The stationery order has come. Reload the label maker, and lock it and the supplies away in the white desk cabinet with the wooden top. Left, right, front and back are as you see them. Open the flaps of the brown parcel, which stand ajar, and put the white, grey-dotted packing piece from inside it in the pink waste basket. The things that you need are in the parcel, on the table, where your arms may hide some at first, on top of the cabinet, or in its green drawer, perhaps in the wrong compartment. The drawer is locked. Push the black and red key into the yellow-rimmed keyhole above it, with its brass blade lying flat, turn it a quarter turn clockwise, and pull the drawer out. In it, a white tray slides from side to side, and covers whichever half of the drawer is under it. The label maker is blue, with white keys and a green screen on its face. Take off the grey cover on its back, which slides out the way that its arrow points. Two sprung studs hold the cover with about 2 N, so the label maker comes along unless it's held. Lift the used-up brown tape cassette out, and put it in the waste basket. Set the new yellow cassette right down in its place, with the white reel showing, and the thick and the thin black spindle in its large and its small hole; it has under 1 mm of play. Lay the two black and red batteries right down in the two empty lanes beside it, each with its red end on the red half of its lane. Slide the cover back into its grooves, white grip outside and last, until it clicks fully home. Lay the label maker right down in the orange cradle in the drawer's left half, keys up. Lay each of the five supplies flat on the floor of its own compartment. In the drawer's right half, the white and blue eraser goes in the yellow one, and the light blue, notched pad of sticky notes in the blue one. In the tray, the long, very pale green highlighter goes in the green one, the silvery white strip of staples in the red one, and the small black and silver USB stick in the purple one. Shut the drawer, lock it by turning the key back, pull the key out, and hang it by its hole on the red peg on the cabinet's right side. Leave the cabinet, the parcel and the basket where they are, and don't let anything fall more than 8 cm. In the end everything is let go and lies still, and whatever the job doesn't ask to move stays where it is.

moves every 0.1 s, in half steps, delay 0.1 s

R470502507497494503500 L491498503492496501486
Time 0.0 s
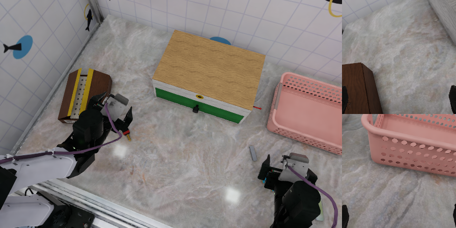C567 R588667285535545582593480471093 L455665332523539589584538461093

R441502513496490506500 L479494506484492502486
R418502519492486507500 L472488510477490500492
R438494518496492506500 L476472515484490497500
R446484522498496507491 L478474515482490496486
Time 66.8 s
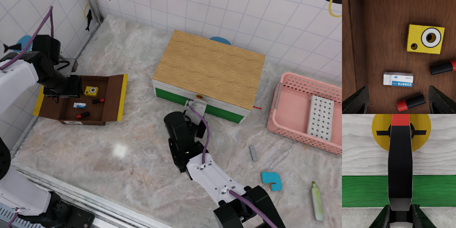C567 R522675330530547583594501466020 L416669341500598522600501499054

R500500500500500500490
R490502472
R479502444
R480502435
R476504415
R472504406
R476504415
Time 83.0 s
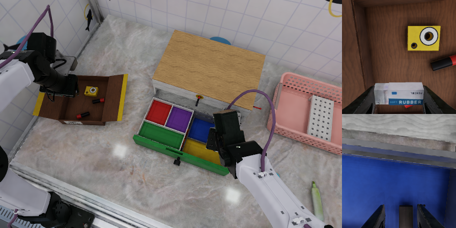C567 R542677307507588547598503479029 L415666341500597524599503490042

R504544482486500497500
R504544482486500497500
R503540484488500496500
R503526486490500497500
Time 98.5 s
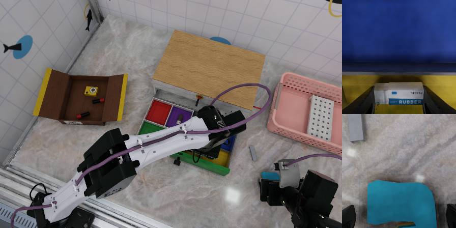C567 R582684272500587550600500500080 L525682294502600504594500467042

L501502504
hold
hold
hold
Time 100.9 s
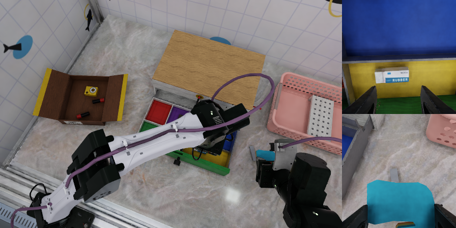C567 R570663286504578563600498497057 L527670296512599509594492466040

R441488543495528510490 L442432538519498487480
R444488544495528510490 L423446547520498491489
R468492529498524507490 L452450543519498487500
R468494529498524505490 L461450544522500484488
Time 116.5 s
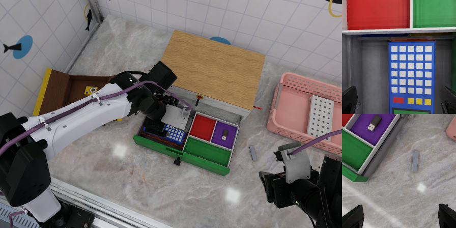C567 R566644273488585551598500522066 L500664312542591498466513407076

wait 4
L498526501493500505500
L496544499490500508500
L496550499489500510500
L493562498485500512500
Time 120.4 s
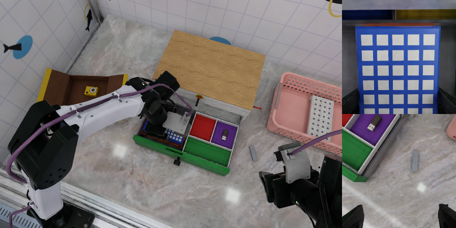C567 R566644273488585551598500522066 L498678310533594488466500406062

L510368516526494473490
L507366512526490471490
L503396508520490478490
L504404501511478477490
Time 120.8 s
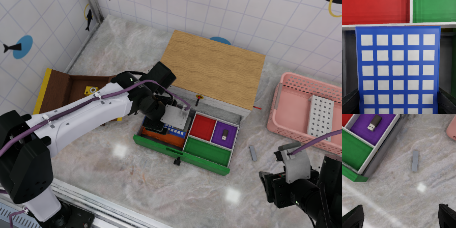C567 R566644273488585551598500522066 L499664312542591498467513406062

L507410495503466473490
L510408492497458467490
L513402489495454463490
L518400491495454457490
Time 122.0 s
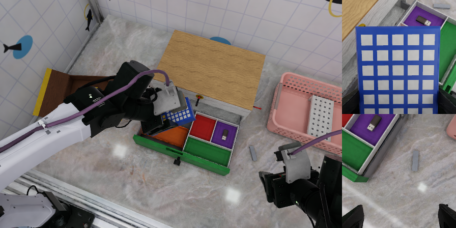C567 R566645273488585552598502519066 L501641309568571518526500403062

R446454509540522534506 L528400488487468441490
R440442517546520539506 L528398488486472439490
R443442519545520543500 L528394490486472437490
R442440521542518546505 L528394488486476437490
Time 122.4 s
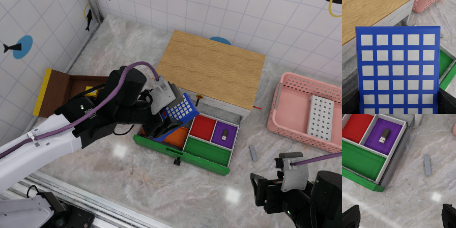C567 R559642271483574565598516507074 L504635307577559523541481411062

R442438521543514548500 L528394488485476435490
R441436519541512549505 L525394487485480435490
R442436517542510551500 L524392485484482433490
R440432517543506553505 L522390485484484431490
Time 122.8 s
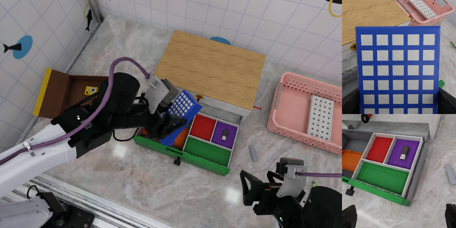C567 R551639271475561575593536501080 L506631306584547526547461421062

R442430515541504553500 L522388484484486431490
R442426515539500556500 L521386482484488431490
R441422513539498556500 L518384481483490430490
R442422510538496557506 L516384479483494430490
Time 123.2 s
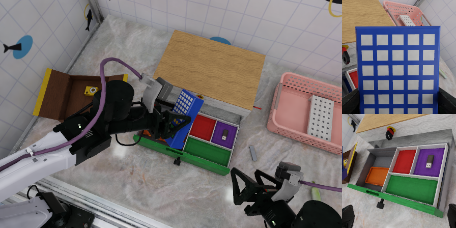C567 R544636272466545583581558502083 L509628305590534527543440433062

R441422507538492557506 L513384478483496430490
R442418504538490557505 L513384476483498430490
R441416502536488557500 L510386475483500430490
R442414500536486557500 L510394475481502430490
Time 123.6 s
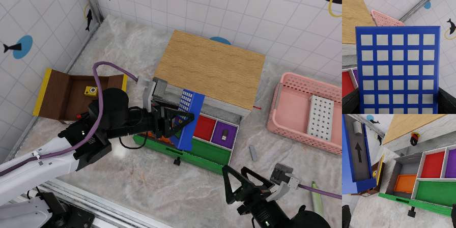C567 R538633273457530585566574507090 L511624303594520527533424444062

R442414500536484557500 L508400476479504431490
R444422499531480557500 L508412476478508434490
R444424497529476556500 L506422476476510434490
R444422497529474556500 L503426473477512436490
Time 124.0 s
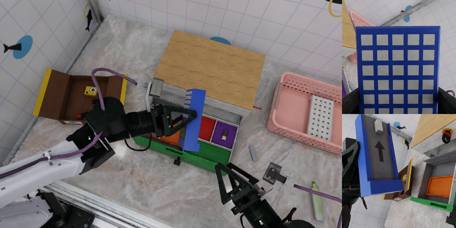C567 R529628275446510584541590516090 L513620302597502525512409459062

R441418496529474556500 L502426471477514436490
R443424506528480541500 L496422472488512445490
R450426510527486526500 L491418476499508456490
R462428512525492516500 L485420478506502464490
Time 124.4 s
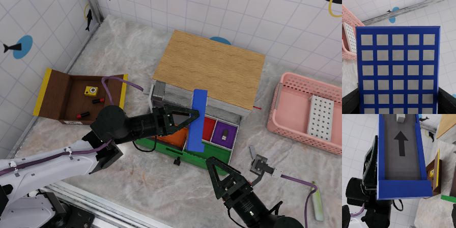C567 R521626277438497578521596520090 L515620301597490521496404473062

R472424517528498511500 L484426480511500471490
R478424521526500508500 L485436482510500475490
R483436519524502506500 L485442482511500477490
R487442516521502505500 L486446484510498479490
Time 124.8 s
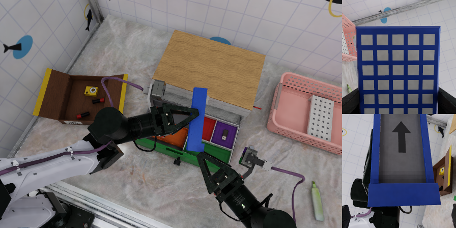C567 R517623281436493577518596523090 L515617300597485520491404473062

R486446514519502506500 L486450486510498481490
R486448514519502506500 L488454491509498484490
R486448514519502506500 L489460498509496488490
R488448513518502504500 L492476503505496492490
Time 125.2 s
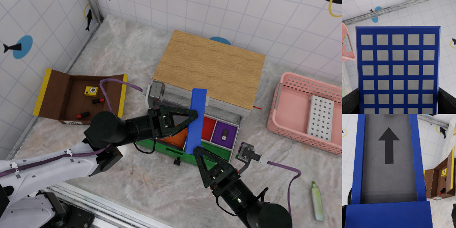C567 R515622283436492576518595524090 L514612298596479519485406471062

R492452507518502504500 L497488503
R495460504516504503500 L499496503
R496464501514504503500
R496466501514502503500 L501502502
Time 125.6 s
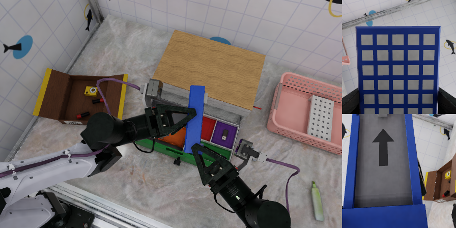C567 R514620284436491576517595526091 L514611298595476519483406469062

R496466501514502503500 L501504502
R496466501514502503500
R498466501514502503500
R498470501511502502500 L501504502
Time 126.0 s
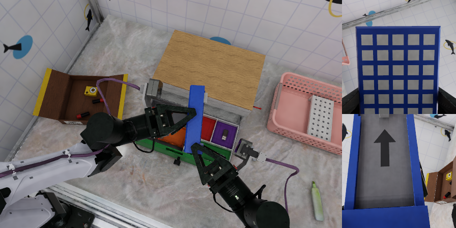C567 R514619284437489577517595527091 L514610298595476520483407469062

R500480500509500501500 L501504502
R499490498 L501504502
L503504501
L503504501
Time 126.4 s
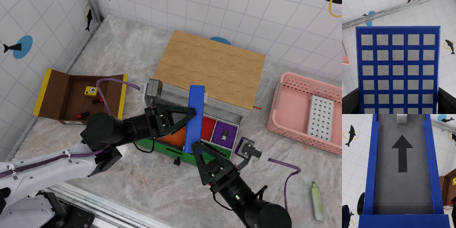C567 R514616284437485576515594531091 L514610298595476520483407469062

L503504501
L501504502
L503504501
L503504501
L502504499
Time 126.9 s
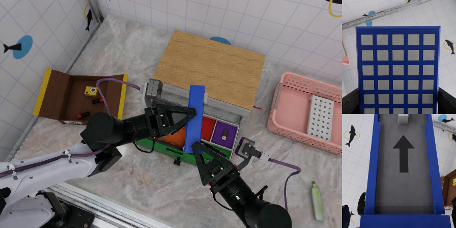C567 R514615284437485576516594531091 L514610298595476520483407469062

L503504501
hold
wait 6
R500502500497500499460
R500504500497500499460
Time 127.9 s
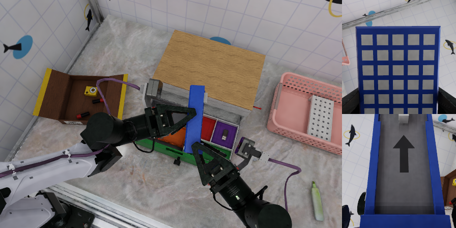C567 R514615284437485576516594532081 L514610298595476520483407469062

R500502500497500499476
R500500500500500500487 L501504502
R500500500500500500487 L501504502501500502531
R500500500500500500487 L501504502501500502531
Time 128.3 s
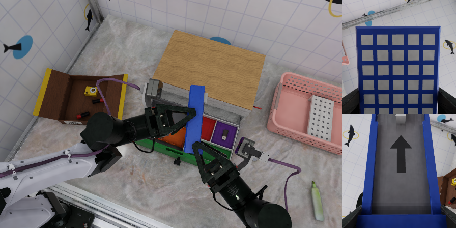C567 R514616284437486577516594531062 L514610298595476519482407469066

L503504501501500502521
R501486497507500502490 L502504499
R501480497510500503490 L502504499
R501480497510500503490 L501504502
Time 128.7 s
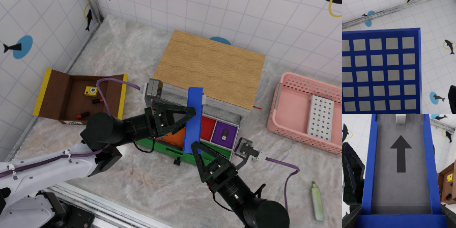C567 R514618284437489577517595527062 L514610298595476519482407469091

R501480497510500503490 L473512495
R501482497508500504490 L445520490
R501484497507500502490 L418528481
R499490498 L430516479
R499496498 L431508485504500501500
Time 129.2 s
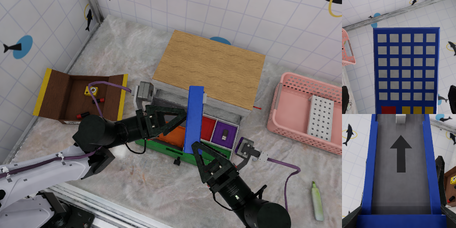C567 R514616284437486576516594531062 L505614298595478523486406469091

L430514494508498504500
L433522497505496507500
L447526511510490511500
L461530521514486514500
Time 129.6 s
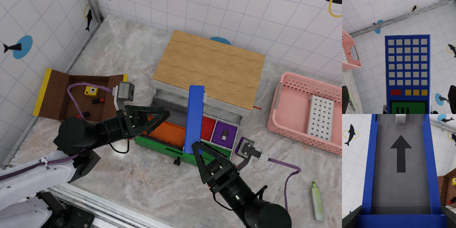C567 R514616284437485576516594531062 L496614300594478526488407465091

R504512492500502483490 L461546533516482522493
R505522485501502468490 L462558535515482529493
R506532476503502454490 L467566531517486534492
R506538470502500448490 L472570523517488536495
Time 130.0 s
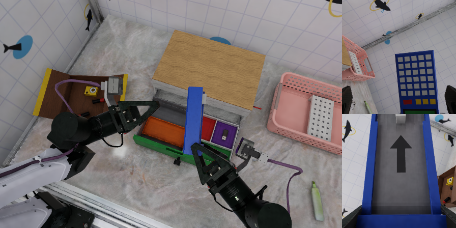C567 R514617283436489576523591533062 L492617307592482534498410456084

R508548469500498442490 L476568515518490538493
R509562471497496439490 L480566509520492537500
R511568471495494440490 L482566504520496537494
R511566471497492439490 L483564500522500537500
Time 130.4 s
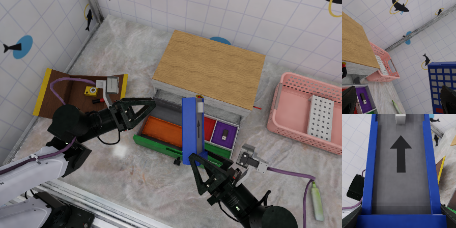C567 R515620279435502576545581537062 L489625311592493539516417447076

R509562467500488441490 L486566492523504539493
R509556467500486441490 L491566486523508539495
R509552465503482444490 L493568481521510539493
R510548464503478444490 L494564479520512537500
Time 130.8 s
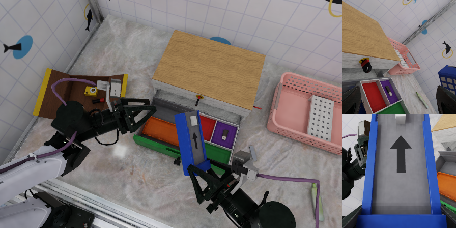C567 R516630275434520573564565540062 L487633312592504539530428438068

R510544462504476447490 L496562476522514537493
R510542462504472447490 L496558472522514537500
R506544459506468451490 L498554467523518534494
R508546459504466452490 L502550463522522532500
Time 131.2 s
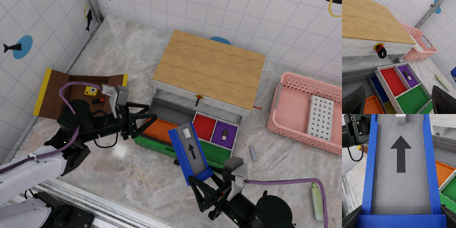C567 R517638271435536567575545549062 L487641311592517536539441429060

R507548455504464454490 L502546459522524530494
R507550455503462454490 L506544453521528529500
R506552453502458459490 L510542445522532526494
R506556453500456460490 L512540440522534524500
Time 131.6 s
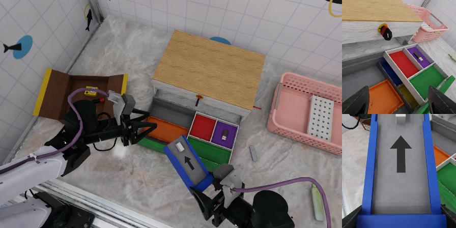C567 R519646266435550558574522564062 L487649307591528530540458419052

R506564451497454463490 L513536436522534524494
R504570447496452465490 L512534434520534525495
R505572445495450468490 L509528431517534524494
R505574443493448470490 L508520433516536522500
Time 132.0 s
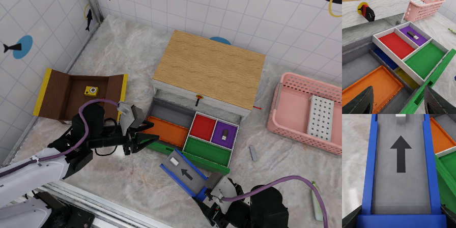C567 R520654262436559549564507576062 L489654300591536521533470410045

R503580439491446476490 L506512430515538518500
R503582437490446478490 L507510427514540516500
R500584442489458487490 L508510416511542513495
R498586448485470495490 L508512410509544514495
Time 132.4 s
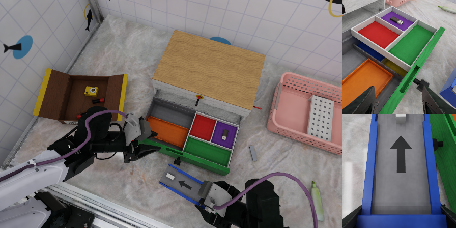C567 R521666259436569536543494590062 L491656292590543509518484403041

R497582450483480500490 L509514407509544512494
R497574456482488504490 L507516408508544510500
R494554466486492507490 L507520408508544510500
R493544469486494509490 L505522409507542508500
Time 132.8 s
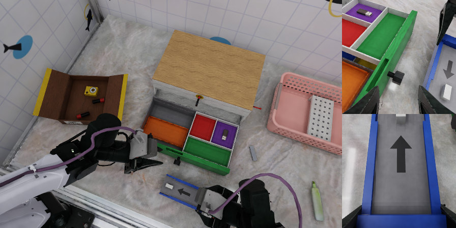C567 R522675256437571530537494593062 L493658282588548497501491400035

R493534469486496509490 L503524414507540508495
R494528466484496508490 L502524423505536507495
R493524464482496509490 L498526435502532506500
R495522462479498508490 L493522451498522505500
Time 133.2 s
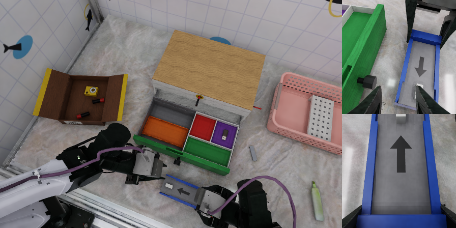C567 R522678257436570532536491593062 L495660272585551485484499401031

R496522459477498508490 L491526457496518506500
R495520457477498508490 L491526457494518506500
R495520457476498509490 L492528454492518507500
R496522455475498507490 L491530457493516509500
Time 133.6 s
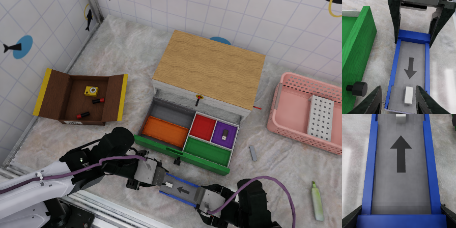C567 R521678258436570533536490593062 L496661269583552481476503403031

R498520458477498506490 L489528457492516507500
R498516467481500505490 L489526459492516507500
R499512475484500504490 L488528460492514507500
R500508483490500502490 L489526464490512508500
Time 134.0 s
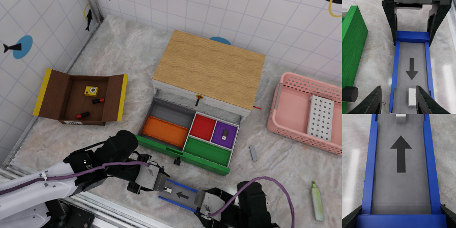C567 R521681254433570527535497594062 L497663265581554477470504405031

R501504491494502500490 L486522469490510508500
R501502496 L486520473490508508500
L485518476489506506500
L485516476489506506500
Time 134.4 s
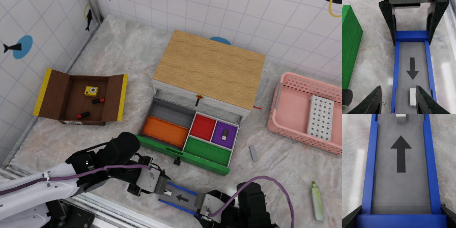C567 R521681252433570525535500594062 L497664264581554476469505405031

L485518476489506506500
L485516476489506506500
L486516480489504506500
L488514485491502505500
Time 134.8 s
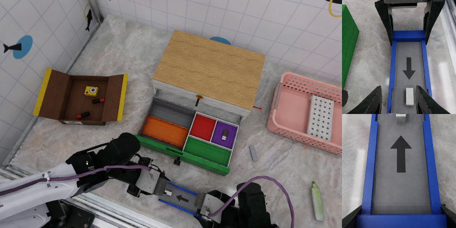C567 R521681252433570525536501593062 L497664263580554474467503406031

R501498504 L493508492495500504500
R501498504 L497504497
R501498504
R501498504
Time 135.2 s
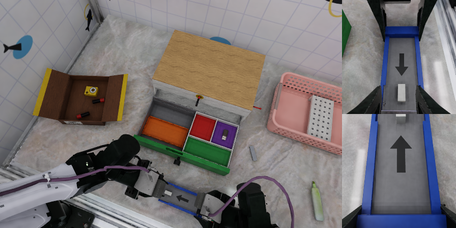C567 R521681252433570525536501593062 L495666261579555471466500406031

R501498504
R501498504
hold
hold
R501498504
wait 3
